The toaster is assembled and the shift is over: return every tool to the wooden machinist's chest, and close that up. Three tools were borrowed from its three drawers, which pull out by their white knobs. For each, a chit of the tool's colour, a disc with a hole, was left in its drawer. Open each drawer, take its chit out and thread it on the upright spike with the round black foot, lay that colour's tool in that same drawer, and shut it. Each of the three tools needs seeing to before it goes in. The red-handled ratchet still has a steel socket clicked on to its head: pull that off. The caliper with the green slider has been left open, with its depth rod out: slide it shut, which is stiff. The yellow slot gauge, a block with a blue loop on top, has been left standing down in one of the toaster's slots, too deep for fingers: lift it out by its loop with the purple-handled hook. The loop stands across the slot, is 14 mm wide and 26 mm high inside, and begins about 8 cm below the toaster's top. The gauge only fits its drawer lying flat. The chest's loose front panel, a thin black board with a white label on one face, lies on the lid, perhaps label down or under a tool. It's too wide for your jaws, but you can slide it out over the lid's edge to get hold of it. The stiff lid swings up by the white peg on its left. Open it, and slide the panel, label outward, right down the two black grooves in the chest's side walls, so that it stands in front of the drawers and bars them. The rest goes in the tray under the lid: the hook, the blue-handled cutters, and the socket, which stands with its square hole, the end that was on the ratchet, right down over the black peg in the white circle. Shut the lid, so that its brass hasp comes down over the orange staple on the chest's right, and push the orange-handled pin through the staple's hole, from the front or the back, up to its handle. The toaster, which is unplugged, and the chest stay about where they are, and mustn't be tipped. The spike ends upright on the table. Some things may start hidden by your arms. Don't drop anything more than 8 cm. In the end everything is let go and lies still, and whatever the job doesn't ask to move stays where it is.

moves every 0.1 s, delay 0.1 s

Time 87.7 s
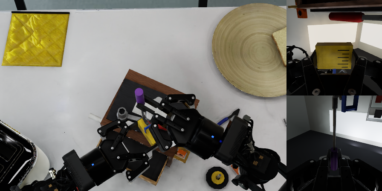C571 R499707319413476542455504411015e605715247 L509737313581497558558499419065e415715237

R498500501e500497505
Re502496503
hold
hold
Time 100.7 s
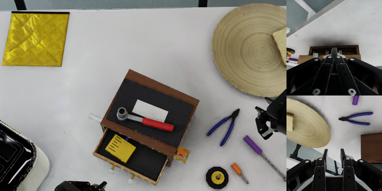C571 R577752330470580552431520430029e621676245 L480772289536576555583501444000e405684260

L516501533
L513500520
L513499521
L516500527e510503508
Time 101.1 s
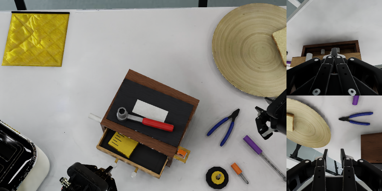C571 R577752330470580552431520430029e621676245 L484773300534577554582504443000e410684265

L515498526e509503507
L511501520
L511500520
L511498519
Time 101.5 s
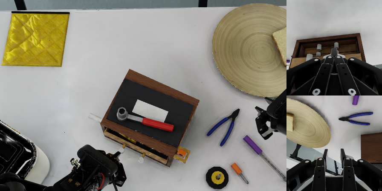C571 R577752330470580552431520430029e621676245 L488773309534577554582504443000e414684268

L509499515
L508499512
L506499509
L506499508
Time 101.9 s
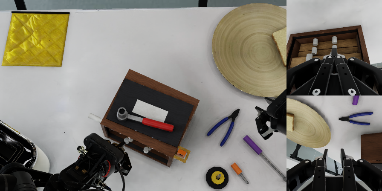C571 R577752330470580552431520430029e621676245 L491773315534576555582504443000e417684270

L505499507
L505499507
L504499506
L504499506
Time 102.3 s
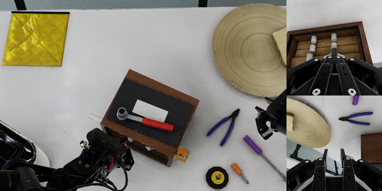C571 R577752330470580552431520430029e621676245 L492773317534576555582504443000e418684271

L504499505
L503500503e505497504
L502500501e503496503
L502498501
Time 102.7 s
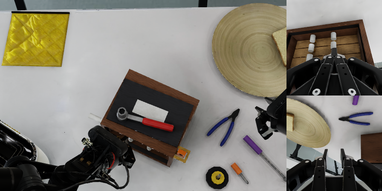C571 R577752330470580552431520430029e621676245 L493773318534576555582504443000e419684272

hold
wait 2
L496497491500500499530
L492495483500500498530
L488498482499499499521
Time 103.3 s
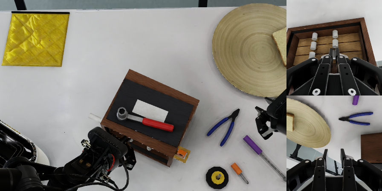C571 R577752330470580552431520430029e621676245 L493771317536575555582503442016e419683272

L491504491497494499505
L494509499495489500500
L500508502496491501500
L505504503499496502500
